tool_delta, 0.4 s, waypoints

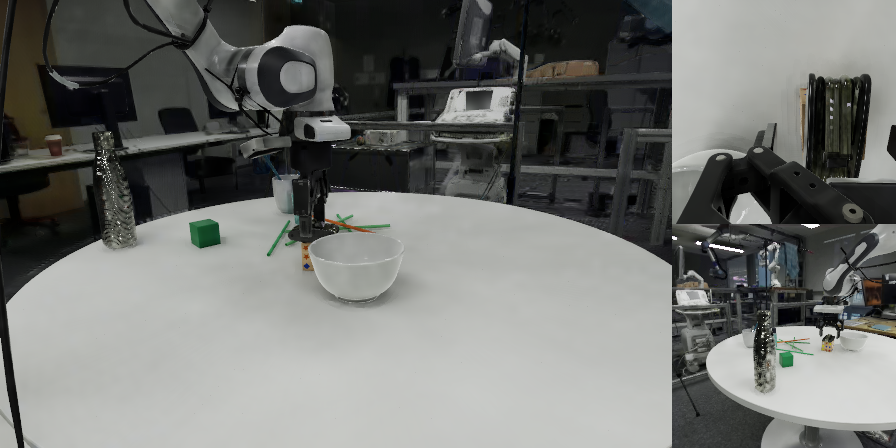R -48 238 787, 0 100 -1, 23 1 97, 84. Camera 314, -1 28 96, 100 3 0

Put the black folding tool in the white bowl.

R499501504499500500438
